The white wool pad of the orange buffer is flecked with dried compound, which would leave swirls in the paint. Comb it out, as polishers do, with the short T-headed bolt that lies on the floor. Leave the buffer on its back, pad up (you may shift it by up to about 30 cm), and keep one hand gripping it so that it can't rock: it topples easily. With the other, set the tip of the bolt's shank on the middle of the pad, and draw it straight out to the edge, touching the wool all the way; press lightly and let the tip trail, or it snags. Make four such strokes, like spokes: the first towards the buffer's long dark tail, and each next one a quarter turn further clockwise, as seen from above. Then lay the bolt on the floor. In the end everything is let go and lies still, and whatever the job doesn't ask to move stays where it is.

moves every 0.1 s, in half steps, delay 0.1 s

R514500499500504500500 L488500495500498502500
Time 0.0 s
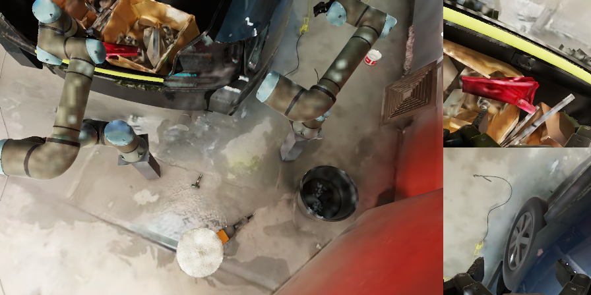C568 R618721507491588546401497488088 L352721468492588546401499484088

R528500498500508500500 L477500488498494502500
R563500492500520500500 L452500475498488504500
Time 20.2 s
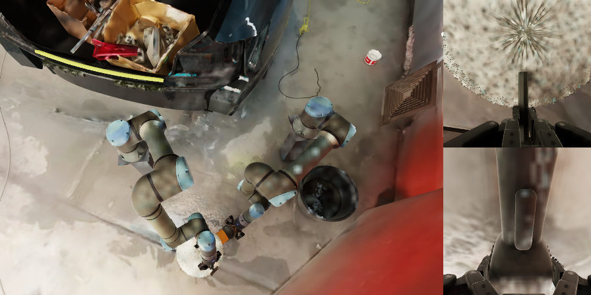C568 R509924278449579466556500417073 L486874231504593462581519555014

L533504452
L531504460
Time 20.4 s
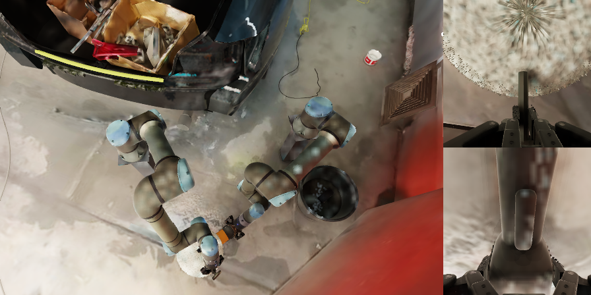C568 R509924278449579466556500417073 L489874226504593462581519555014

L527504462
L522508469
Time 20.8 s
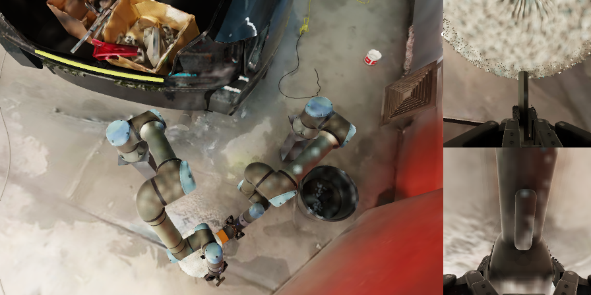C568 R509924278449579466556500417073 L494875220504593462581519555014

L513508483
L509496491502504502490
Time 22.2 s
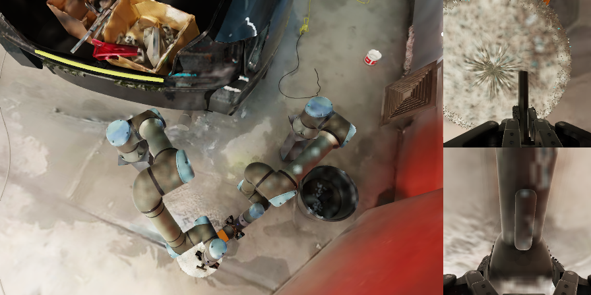C568 R509924278449579466556500417073 L475871238475594478582508444014

L454502559491558491490
L473502538492538495490
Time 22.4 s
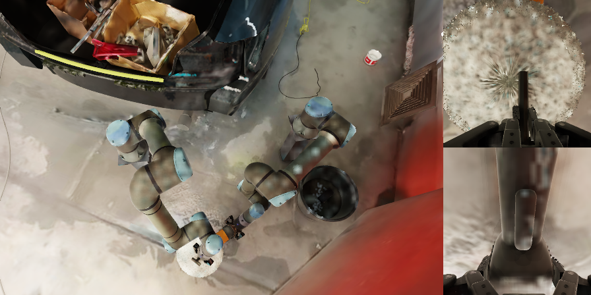C568 R509924278449579466556500417073 L470872245474594481568504427014

L482500527494526498490
L493498508496510500490
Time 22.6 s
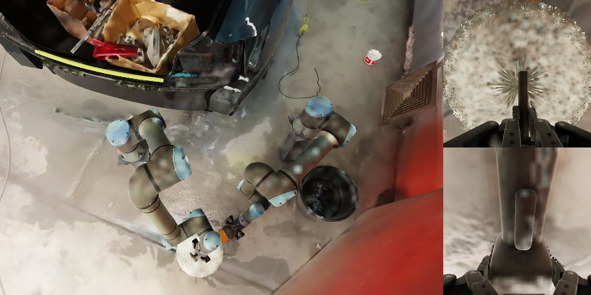C568 R509924278449579466556500417073 L467872248473594482559501419014

L498496504
L502496498
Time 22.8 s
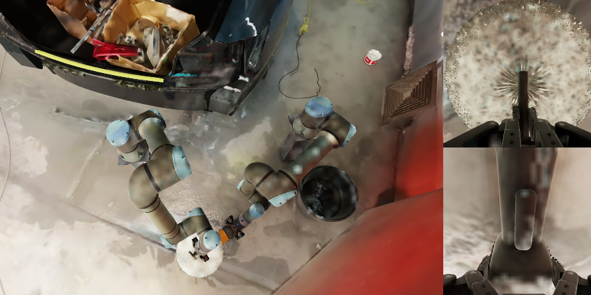C568 R509924278449579466556500417073 L466872249472594482556501417014

L502496498
L502498498
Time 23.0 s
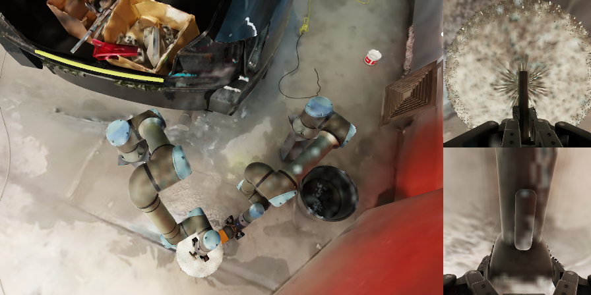C568 R509924278449579466556500417073 L467872249472594481556500417014

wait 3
L496504498
L492508495498500504490
L485512491496500506490
L479516489495502508490
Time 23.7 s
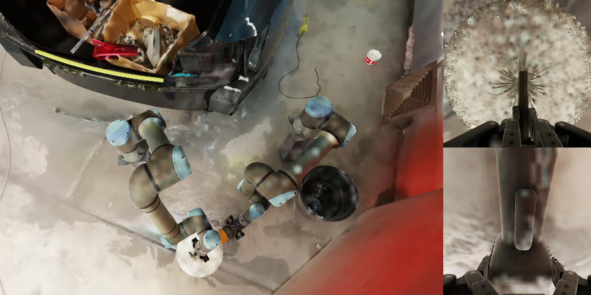C568 R509924278449579466556500417073 L466872248471594480557500418014

L477512486495502508490
L475510484495502510490
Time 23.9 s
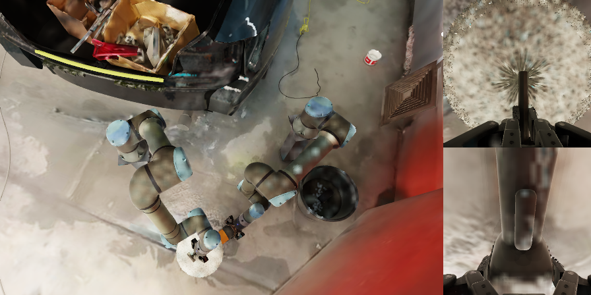C568 R509924278449579466556500417073 L464873247469593479556500417014

L471504482493500510490
L469500480493500512490
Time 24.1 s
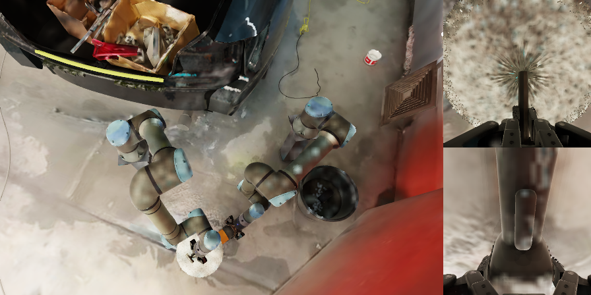C568 R509924278449579466556500417073 L462873246466591477556500417014

L461494479493500514490
L459492477491500515490
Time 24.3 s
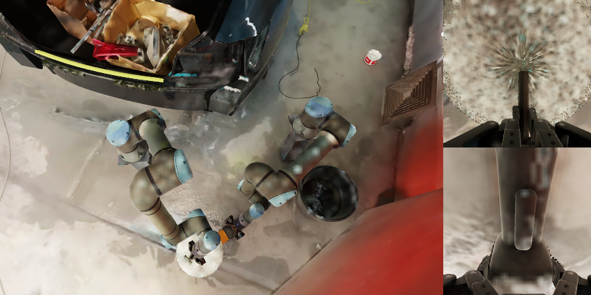C568 R509924278449579466556500417073 L460873244463589475556500417014

L454490475491500517490
L454490473489500517490
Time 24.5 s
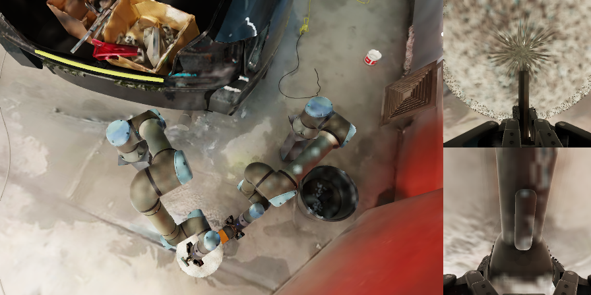C568 R509924278449579466556500417073 L456871241459587472556500417014

L452490473489500517490
L452488471489500517490
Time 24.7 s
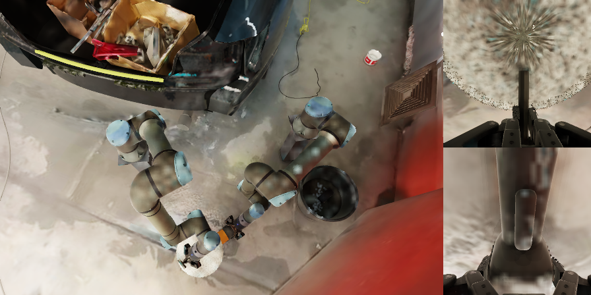C568 R509924278449579466556500417073 L452870239454583469556500417014

L452490473489500517490
L454490473489502517490
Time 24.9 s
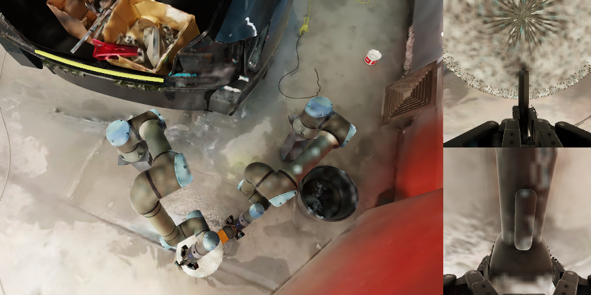C568 R509924278449579466556500417073 L449869237451580466557500418014

L460492475491500515490
L463494479493500514490
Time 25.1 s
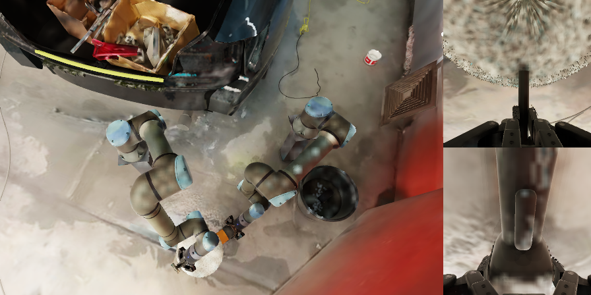C568 R509924278449579466556500417073 L444867233446575463556499417014

L471498482493500512490
L475502486493502510490
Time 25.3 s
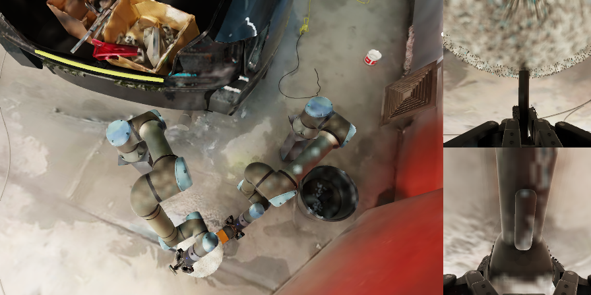C568 R509924278449579466556500417073 L441866231443572461557500418014

L479504489495502508490
L481506491498500506490
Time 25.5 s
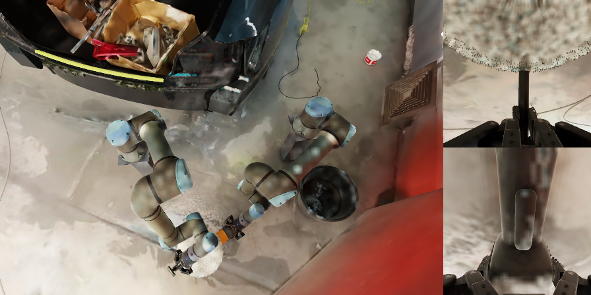C568 R509924278449579466556500417073 L439866230441570459556500417014

L488496495498502504490
L494486500498506502490
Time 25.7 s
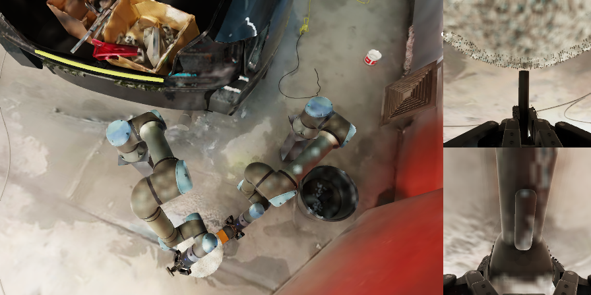C568 R509924278449579466556500417073 L438866229440568459556500417014

L507476515494528500490
L520470523490544499490
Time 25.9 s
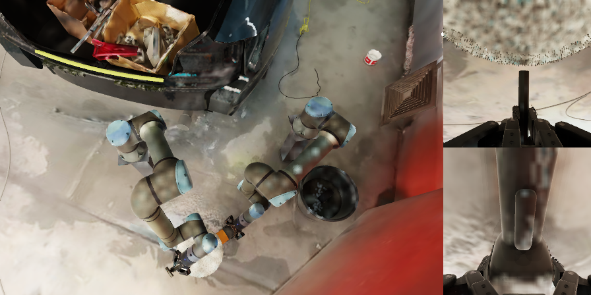C568 R509924278449579466556500417073 L437865230438568460553500415014

L539478539486568499490
L549488547484580499490
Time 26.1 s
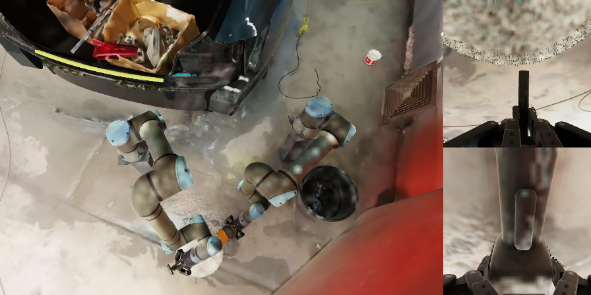C568 R509924278449579466556500417073 L440862232432567468539497408014

L561500554484590499490
L562508556484590499490
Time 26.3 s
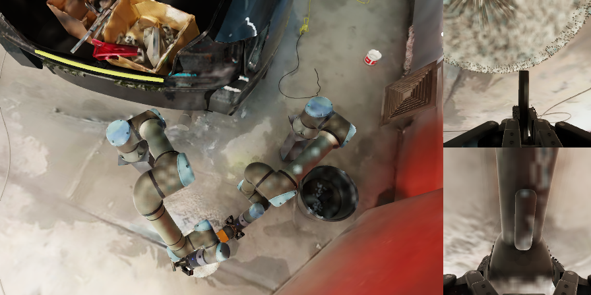C568 R509924278449579466556500417073 L444861236426566484514491401014

L568520557488588499490
L570522557488590499490
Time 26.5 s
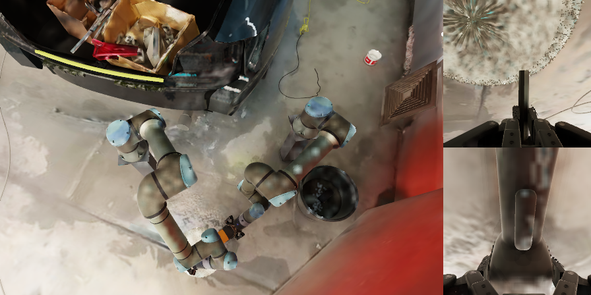C568 R509924278449579466556500417073 L450862241425566502486487402014

L574526555490588499490
L574526555490588499490
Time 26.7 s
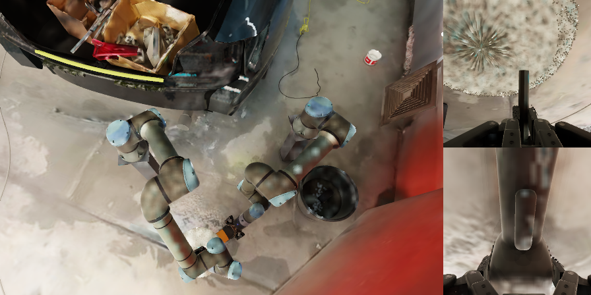C568 R509924278449579466556500417073 L457863246428566520459483410014

L567526547492574499490
L557524540494564498490
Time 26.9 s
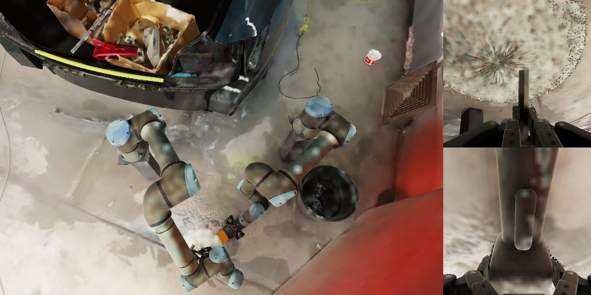C568 R509924278449579466556500417073 L464865251436568536437481425014

L536518526498540498490
L523514518500528498490
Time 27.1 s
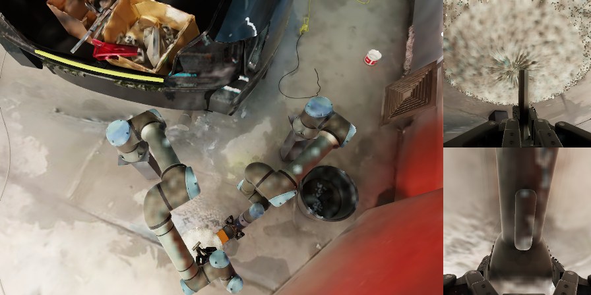C568 R509924278449579466556500417073 L469867254444569546424480438014

L507508509500512500490
L502506504500506500490
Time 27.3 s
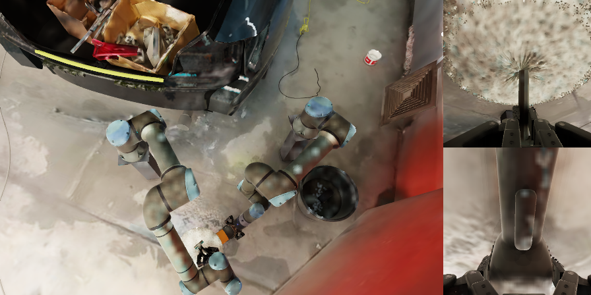C568 R509924278449579466556500417073 L471868255448569550420480444014

L498504502
hold
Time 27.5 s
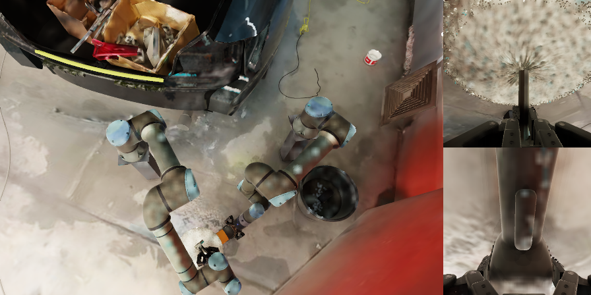C568 R509924278449579466556500417073 L472868256449570550419480445014

hold
L496510504
L492516505
L485522513
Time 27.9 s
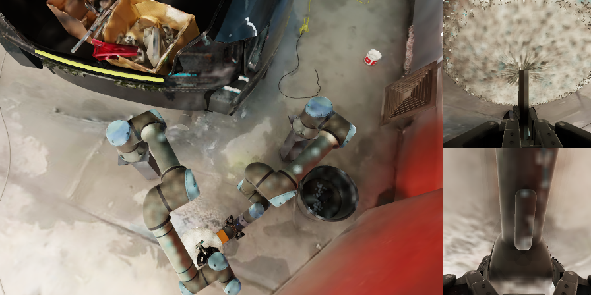C568 R509924278449579466556500417073 L471869256449570550419480445014

L483522519
L480518525
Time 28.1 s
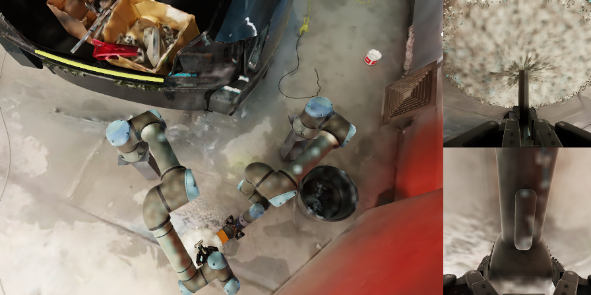C568 R509924278449579466556500417073 L470871257449569551419480445014

L481512521
L476508528
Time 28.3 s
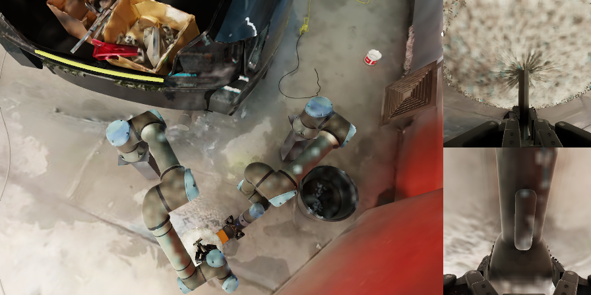C568 R509924278449579466556500417073 L468872259449569551419480445014

L472506534
L469502542
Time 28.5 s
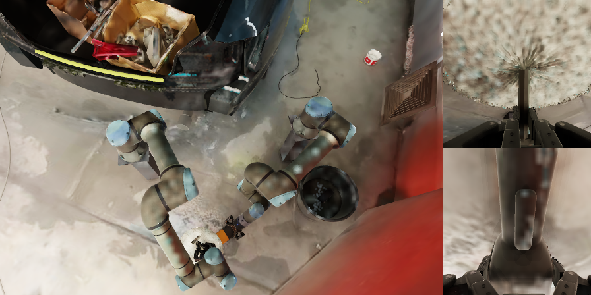C568 R509924278449579466556500417073 L466873262449569551419480445014

L467502542
L465502548
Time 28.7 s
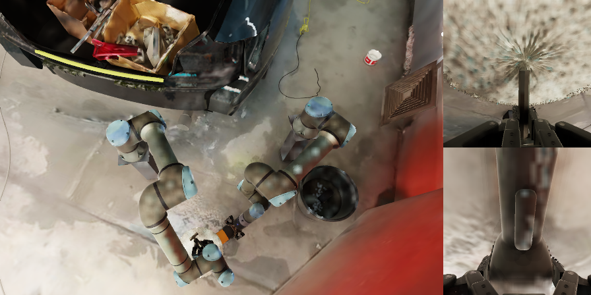C568 R509924278449579466556500417073 L464874266449569551419480445014

L462502552
L462502554
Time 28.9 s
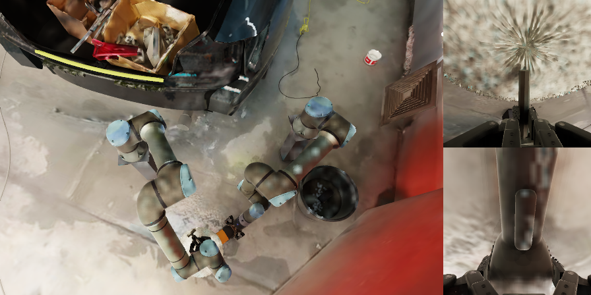C568 R509924278449579466556500417073 L460874270449569551419480445014

L462502554
L465502550
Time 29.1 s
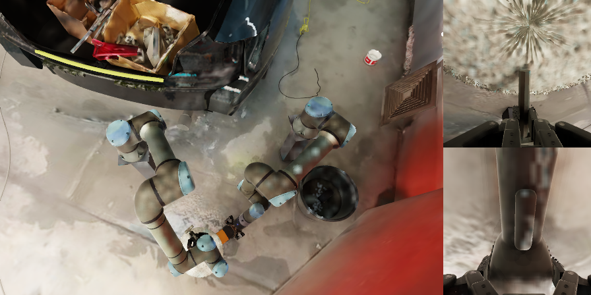C568 R509924278449579466556500417073 L457874275449569551419480445014

L465502548
L469502542
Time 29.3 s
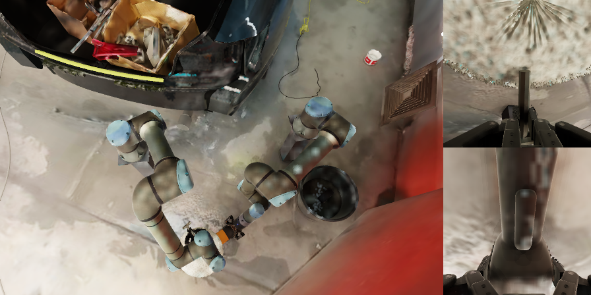C568 R509924278449579466556500417073 L454875280449569551419480445014

L471502538
L478504531
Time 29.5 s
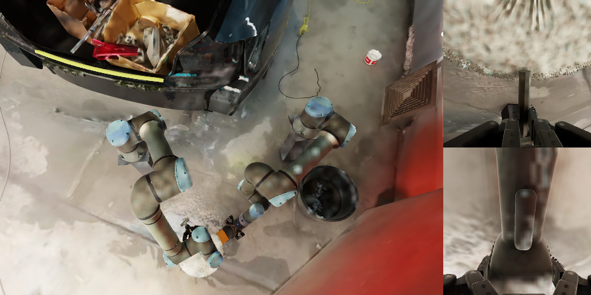C568 R509924278449579466556500417073 L451875284449569551419480445014

L478506525
L485506519
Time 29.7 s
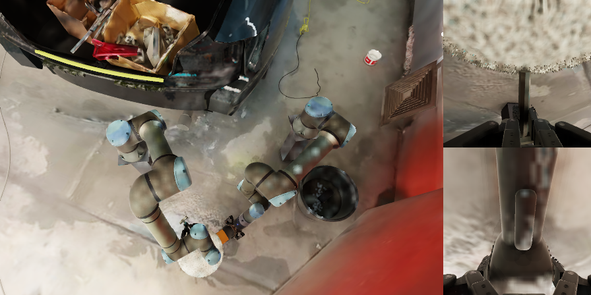C568 R509924278449579466556500417073 L449875286449569551419480445014

L485506517
L491498515
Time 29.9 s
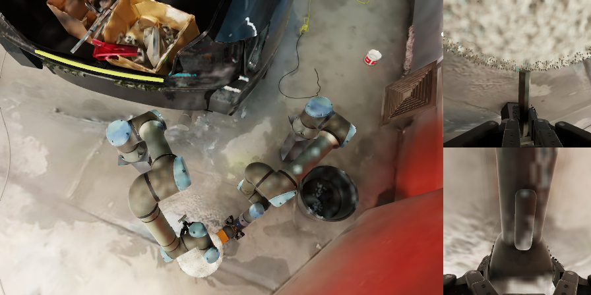C568 R509924278449579466556500417073 L448876288449569551419480445014

L491490515
L495480514
